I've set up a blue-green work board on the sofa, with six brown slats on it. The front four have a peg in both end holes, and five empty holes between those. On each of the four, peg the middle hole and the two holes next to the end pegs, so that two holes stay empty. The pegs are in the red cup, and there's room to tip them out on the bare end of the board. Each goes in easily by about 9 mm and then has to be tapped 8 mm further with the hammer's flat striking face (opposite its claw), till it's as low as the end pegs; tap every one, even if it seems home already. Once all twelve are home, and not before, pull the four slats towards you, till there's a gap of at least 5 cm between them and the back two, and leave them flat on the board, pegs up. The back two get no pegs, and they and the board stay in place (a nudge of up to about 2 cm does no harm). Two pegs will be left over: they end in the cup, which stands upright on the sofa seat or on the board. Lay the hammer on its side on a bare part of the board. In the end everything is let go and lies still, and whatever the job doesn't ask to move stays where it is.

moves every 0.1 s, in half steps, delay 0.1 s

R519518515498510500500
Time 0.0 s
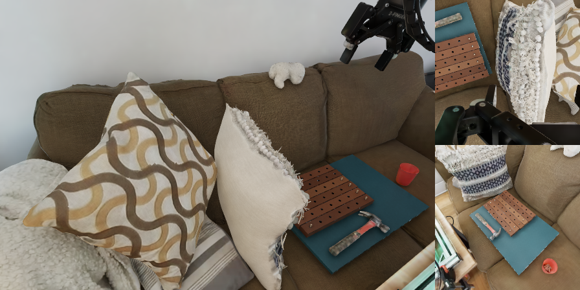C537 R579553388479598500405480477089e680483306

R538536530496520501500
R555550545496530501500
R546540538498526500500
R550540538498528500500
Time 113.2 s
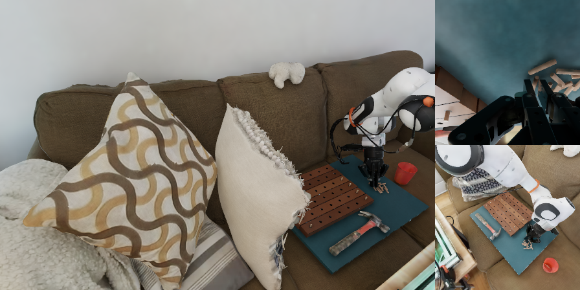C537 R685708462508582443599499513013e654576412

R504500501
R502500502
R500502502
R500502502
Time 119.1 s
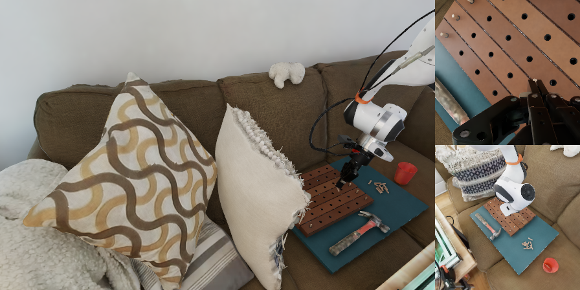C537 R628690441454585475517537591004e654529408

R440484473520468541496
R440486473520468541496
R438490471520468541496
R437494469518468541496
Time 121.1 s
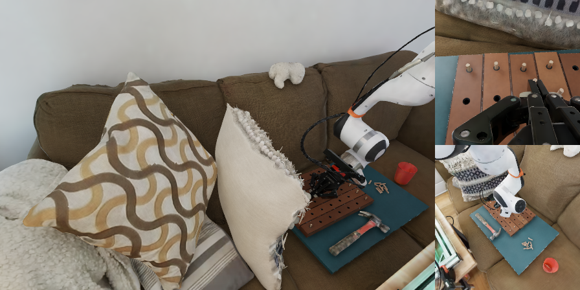C537 R600696429428560466457499590004e664546414

R510514498495498505496
R510512498495498505496
R509514496495498505496
R509512496495498505496
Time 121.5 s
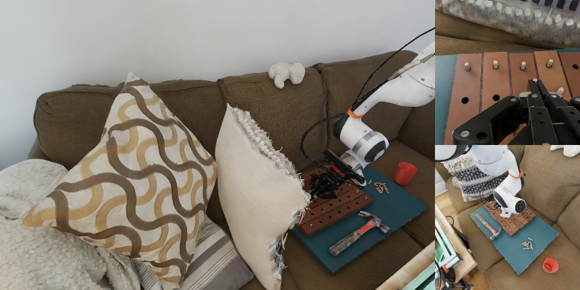C537 R599697429428560467458499591004e664546414

R509512496495498505496
R509512496495498505496
R510512498495498505496
R510512498495498505496
R509512496495498505496
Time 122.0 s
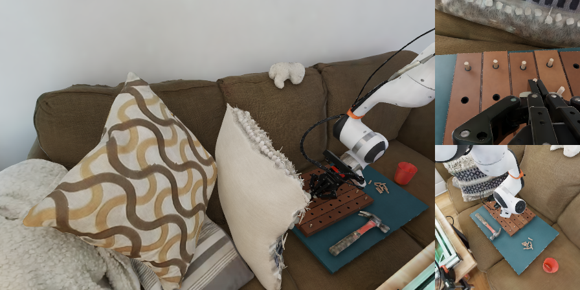C537 R599697429427560467458499591004e664547414

R509512496495498505496
R511512496495498505496
R512512498497498505496
R512510498
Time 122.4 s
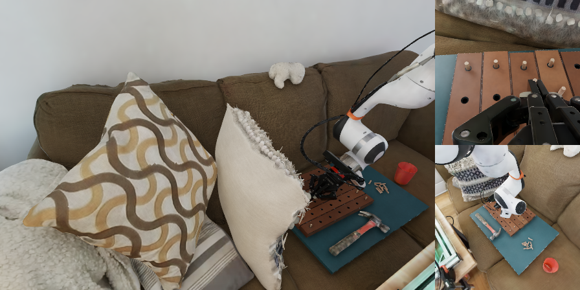C537 R600698429426558465457500590004e664549414

R506504499
R502500500
hold
hold
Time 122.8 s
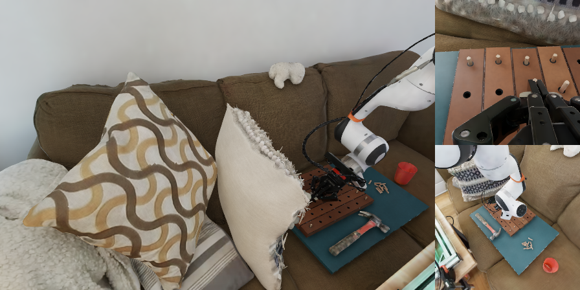C537 R601699429426557465457500590004e664550414

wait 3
R500498498
R502500498
hold
hold
R502502498
hold
R502502498
R502504498
R502504498
R502504498
R502504500
R500504500
R500504500
R500504500
R500506500
R500506500
R500506500
R498506502
R498506502
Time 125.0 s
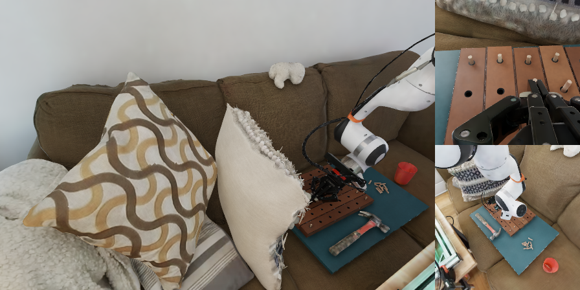C537 R601700428426558465457500590004e664550414

R499506504
R499506504
R499504504
R499506504
R499508504
R499510504
R499512504
R499514504
R499516504
R499516504
R499516504
R499516504
R499516504
R499516504
R499516504
R499516504
R499516504
R499516504
R499516504
R499516504
R499516504
R499516504
R499508504
R499502506
R499502506
R499500506
hold
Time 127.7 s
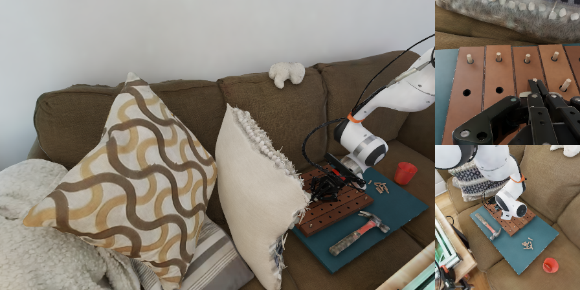C537 R601700429426558465457499590004e664551414

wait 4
R500500500
hold
hold
hold
R500502500
R500504500
R500508500
R500510500
R500514500
R500514500
R500512500
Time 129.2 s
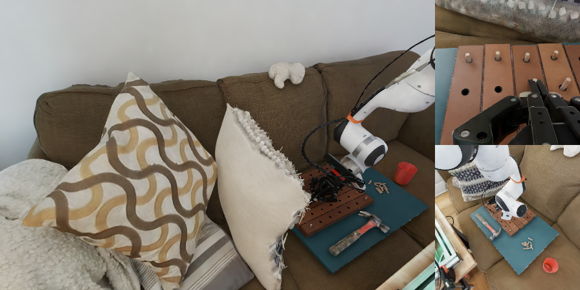C537 R601701429426558465457500590004e664552414

R500508500
hold
hold
hold
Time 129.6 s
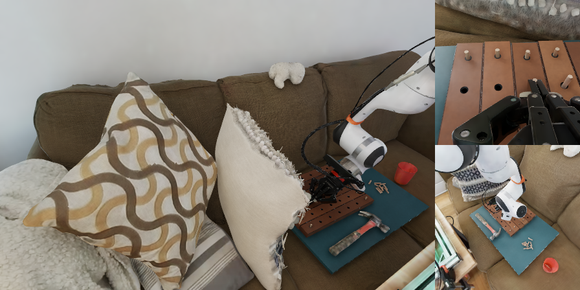C537 R601702429426558465457500590004e664553415

hold
R500500500500498498514
R500500500500500498509
R500500500498500498508
hold
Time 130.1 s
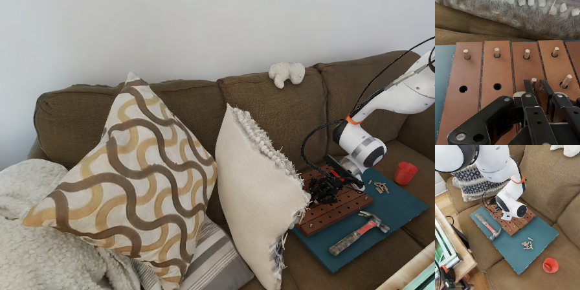C537 R601702429427558465456499590013e664553414

R511476502498500500500
R520452507500498500500
R544438516506490497500
R565426522511482494500
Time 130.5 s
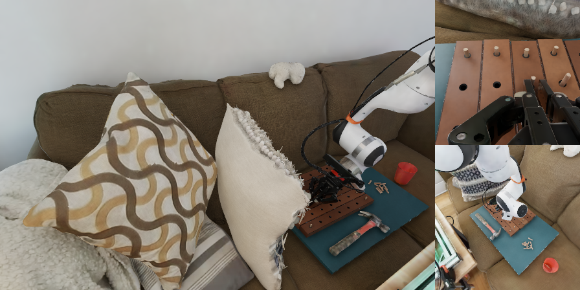C537 R602701431428560465455498589013e664551414

R557430514509484494500
R565432510513480492500
R570438505515476491500
R567446500515476491500
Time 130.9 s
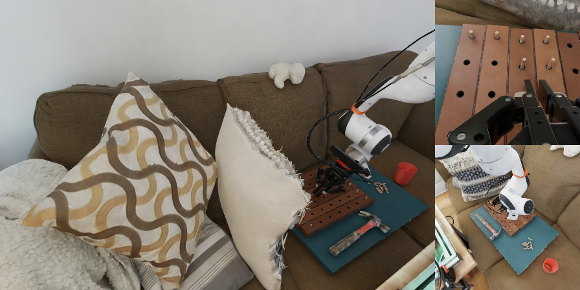C537 R613695438436567463446494584013e664543413

R574452505519472490500
R581456507521468490500
R572462503519472490500
R576468506521470490500
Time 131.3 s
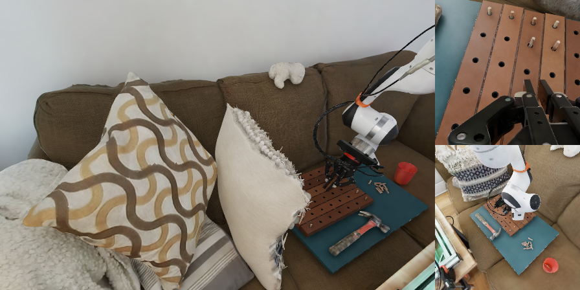C537 R624692442445574462435490575013e664538412

R581474509522468490500
R572480505521472490500
R577482508521470490500
R581484509522468490500
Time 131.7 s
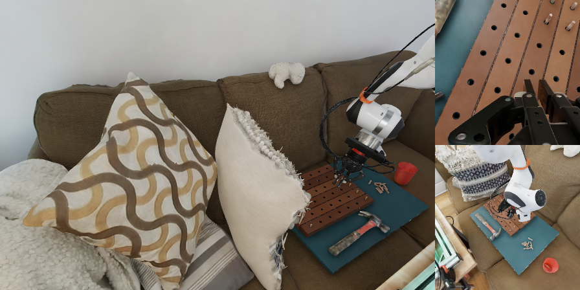C537 R633691445454580463425488565013e663535411

R571484507521472492500
R575484508521470490500
R581484509522468490500
R570484505519472490500
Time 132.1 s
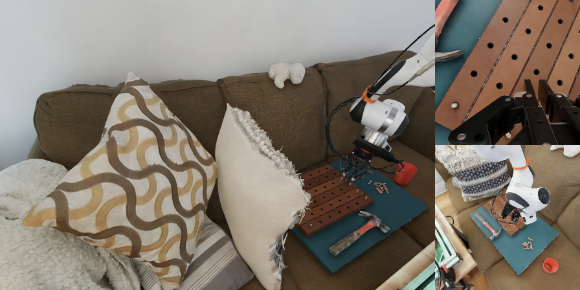C537 R645692450464587466416486553013e663534411

R574482506521470490500
R579484510522468490500
R570482505519472492500
R574482505519470490500
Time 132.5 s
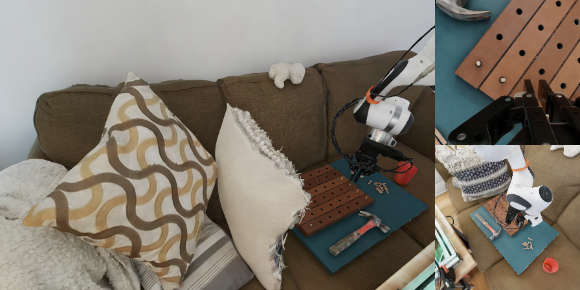C537 R657692456475593473408487538013e663533410

R581484507521468490500
R570484503519470490500
R574484505519470490500
R579484508521468490500
